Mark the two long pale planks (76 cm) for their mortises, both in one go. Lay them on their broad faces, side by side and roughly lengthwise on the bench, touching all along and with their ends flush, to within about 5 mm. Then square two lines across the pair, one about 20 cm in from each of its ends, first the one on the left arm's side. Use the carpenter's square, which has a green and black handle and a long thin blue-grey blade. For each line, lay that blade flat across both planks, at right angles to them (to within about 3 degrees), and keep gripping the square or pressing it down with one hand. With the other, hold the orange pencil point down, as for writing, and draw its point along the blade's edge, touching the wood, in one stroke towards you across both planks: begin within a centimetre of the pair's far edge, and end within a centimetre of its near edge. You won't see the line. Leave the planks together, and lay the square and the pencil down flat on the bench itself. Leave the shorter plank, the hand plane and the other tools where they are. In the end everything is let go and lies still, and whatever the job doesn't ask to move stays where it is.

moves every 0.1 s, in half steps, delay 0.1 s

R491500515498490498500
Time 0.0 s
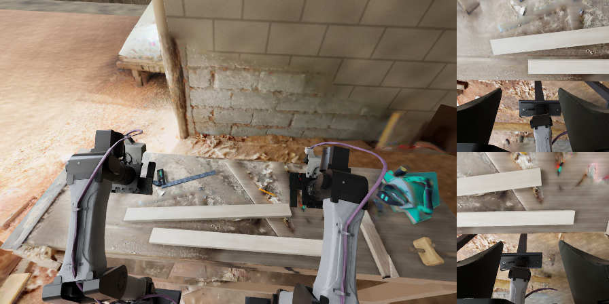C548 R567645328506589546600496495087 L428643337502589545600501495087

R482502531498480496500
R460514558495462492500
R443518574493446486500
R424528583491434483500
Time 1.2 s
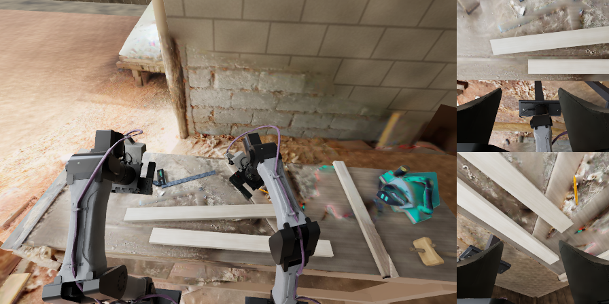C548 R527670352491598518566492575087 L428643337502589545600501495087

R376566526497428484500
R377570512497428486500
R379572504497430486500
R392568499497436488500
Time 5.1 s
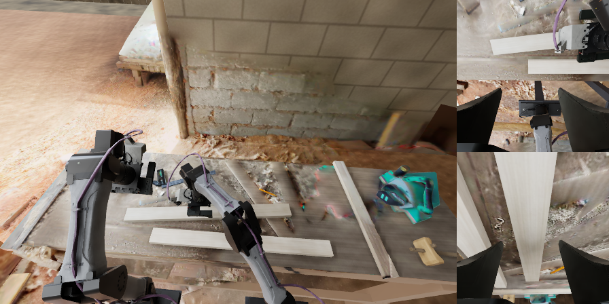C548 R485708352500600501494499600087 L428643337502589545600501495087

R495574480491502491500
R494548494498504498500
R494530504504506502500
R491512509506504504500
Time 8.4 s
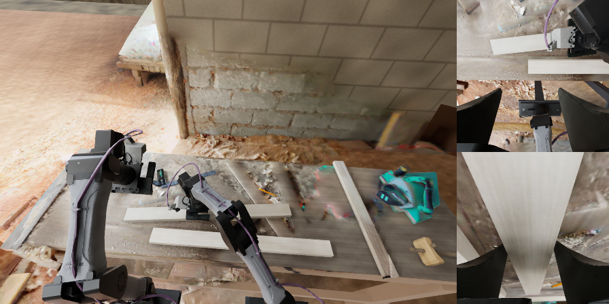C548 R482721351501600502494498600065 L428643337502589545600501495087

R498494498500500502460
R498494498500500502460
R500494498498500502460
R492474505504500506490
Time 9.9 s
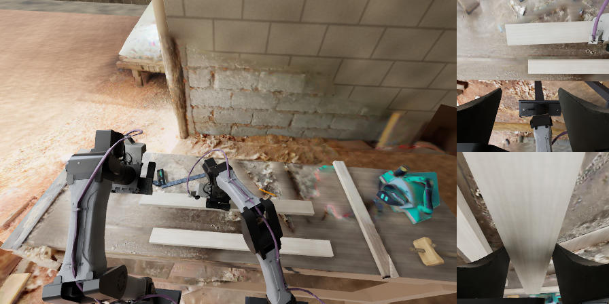C548 R507705355498600503502497600060 L428643337502589545600501495087

R575524523502490496490
R549528521506490496490
R525532518506490496490
R515536511504492496490
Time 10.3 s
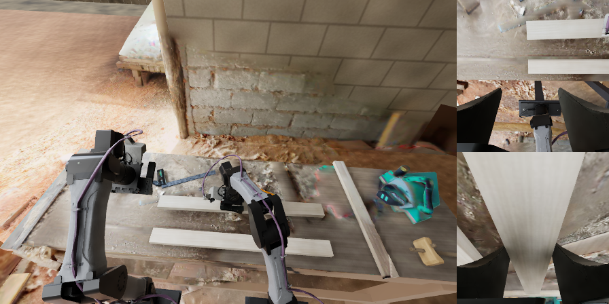C548 R519715357499600500501500600060 L428643337502589545600501495087

R511530513504494496490
R509530509502494496490
R508520507500494496490
R506514506498494496490
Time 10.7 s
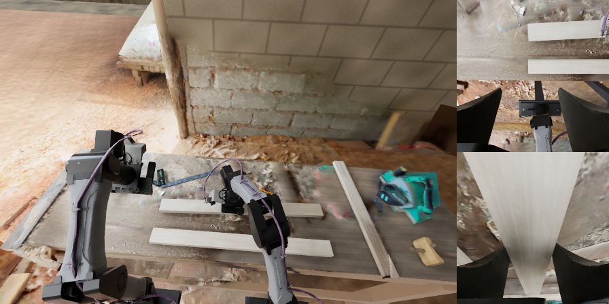C548 R520720357500600502500498600060 L428643337502589545600501495087

R503508508
R503506510
R503504510
R503504510
R503504510
R503504510
R501504510
R501504510
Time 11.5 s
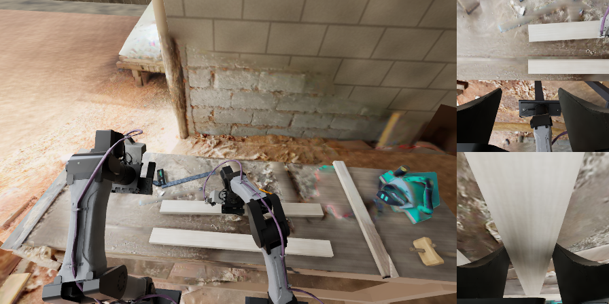C548 R520720357500600501499499600060 L428643337502589545600501495087

R502502506
R502502506
R502502506
R500502506
R500502506502498500517
R500502506502498500517
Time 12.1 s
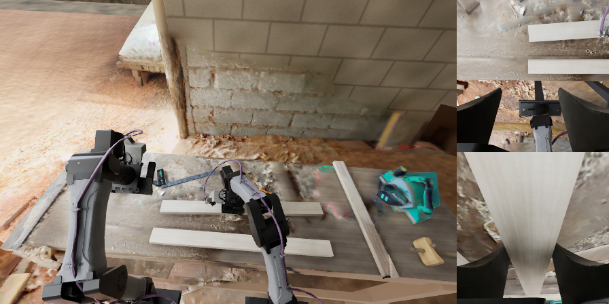C548 R520721358501600501498499600060 L428643337502589545600501495087

R502502504500498500515
R502502502
hold
hold
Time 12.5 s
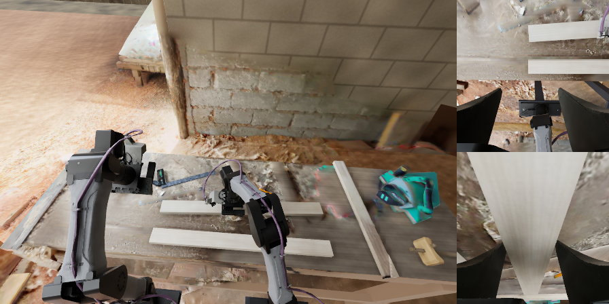C548 R520721358501600501496499600076 L428643337502589545600501495087

hold
R497478516508502503500
R490454529516502505500
R490430527516502505500
R495412520512502505500
R495384514512502505500
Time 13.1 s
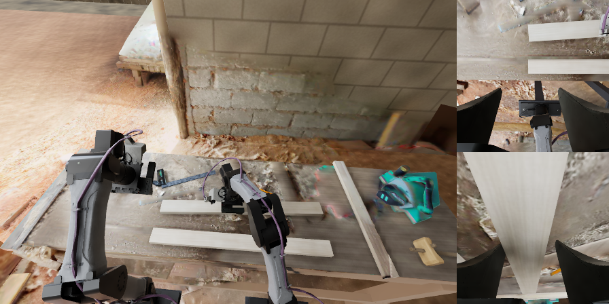C548 R520717360500600503496497600076 L428643337502589545600501495087

R497362512516502507500
R509352509519510509511
R526352504521516511511
R568370496521538515506
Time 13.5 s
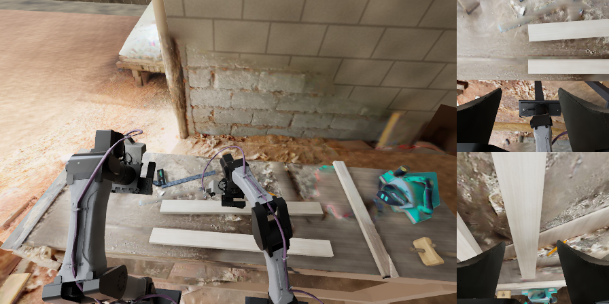C548 R520700361499600506497494600083 L428643337502589545600501495087

R603388491523558522500
R622404480520572525500 L519510511496512502500
R623420460516576527500 L538522525494522504500
R610434449516576531500 L578544541488544507500
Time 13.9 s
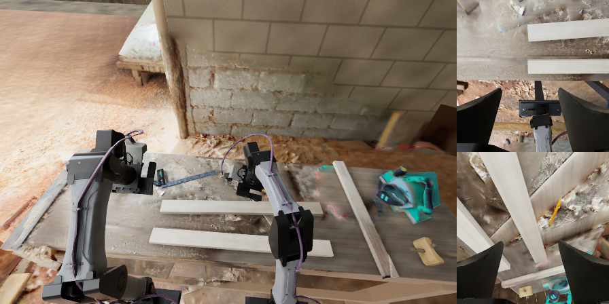C548 R539683361495598519526483595086 L429644338503590544600501492087

R602438446518576531500 L603560551483560511500
R594438440520576533500 L623574546481568515500
R588438436522576533500 L630580538481572517500
R579448429522574533500 L635580521483572519500
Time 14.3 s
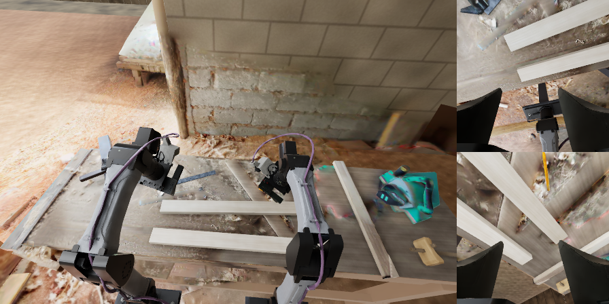C548 R560673354494595532564479574086 L448653345512594533592502461087

R575456429520574533500 L634580509485572519500
R565464426520572533500 L633582495487570519500
R561470428522572533500 L631584482489568519500
R547474431520566533500 L630586468489568521500
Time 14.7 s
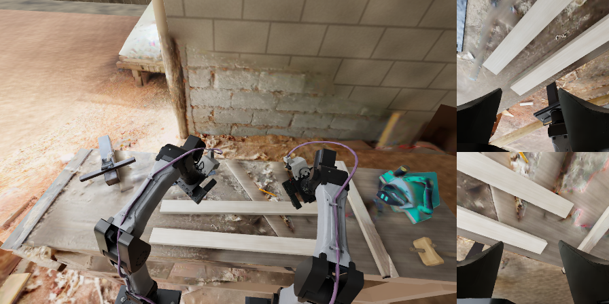C548 R577665343499590544590482540086 L472666346515597519570503428087

R536478436520560531500 L627586458489568521500
R521486449518550527500 L620586446491568521500
R513494459514542525500 L616586437493568520500
R502494470513530521500 L603584430493564520500
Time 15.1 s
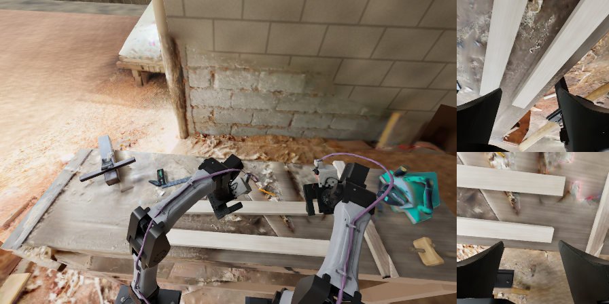C548 R587662333505586551599489508086 L495680338511599507538503407087

R495494478511522517500 L593584426493560520500
R489494487509512513500 L570580436495550518500
R484496493507508510500 L556576445497542514500
R484498497505504508500 L535570462499530512500
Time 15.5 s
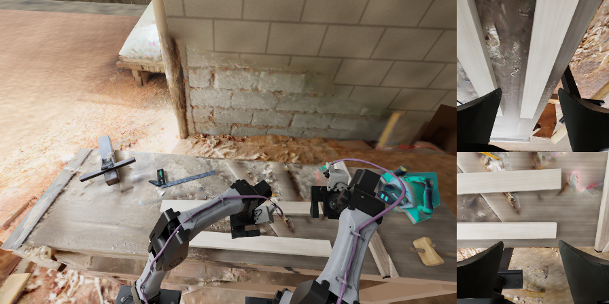C548 R589661329507584553600494496086 L512692326504600501507501400087

R484500497506502506500 L522570471499524510500
R486498497506502506500 L509564483499516508500
R484500497506502506500 L501556488497512508500
R486498497506502506500 L496536494500508506500
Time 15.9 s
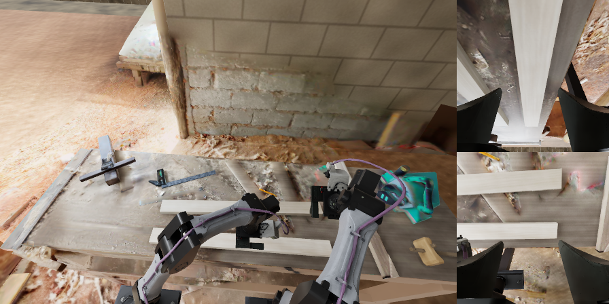C548 R589661330506584554600495496086 L516702321502600500496500400087

R486498495506502506500 L498524496500506504500
R486498495506502506500 L498516496500504504500
R486498497504502506500 L498512498
R486498497504502504500 L500512498
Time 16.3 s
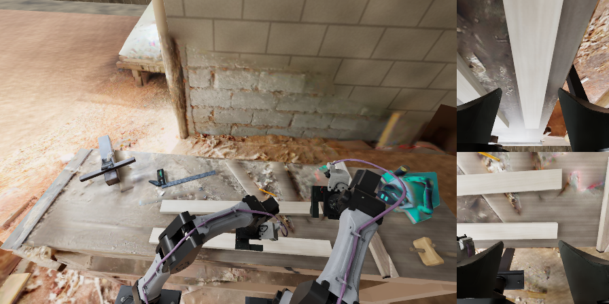C548 R589661330506584554600495496086 L516704321501600500495500400087

R486498497504502504500 L500512496
R486498497504502504500 L500512498
R486498497504502504500 L500512498
R486498497504502504500 L500512496
R488500497504502504500 L500512498
R490500499 L498512498
R494502500 L500512496
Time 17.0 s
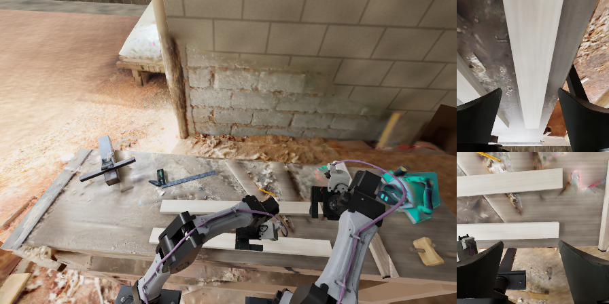C548 R588661329506584555600496494086 L516704321501600500495500400087

R496502502 L500512498
R496502502 L498512498
R496500502 L500512498
L500512496
L500512496
L500512498
L498512498
L498512498
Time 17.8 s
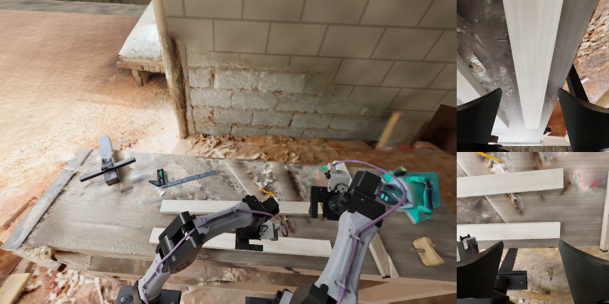C548 R588661329506583555600497494086 L516704321501600500495500400087

L500512498
L500512498
L500512498
L500512498
L500512498
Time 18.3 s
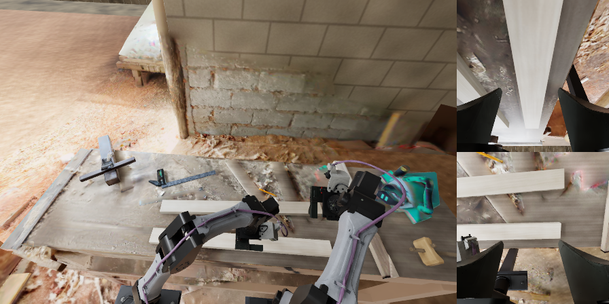C548 R587661329505583555600498494086 L516704321501600500495500400087

L500510498
L500504498
hold
hold
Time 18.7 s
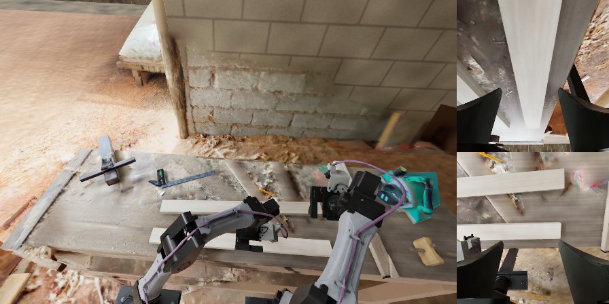C548 R587661329505583555600498494086 L516705321499600500494500400087

hold
L499532490498500506500
L499562478493500514500
L500572476493500514500
L501564482495498510500
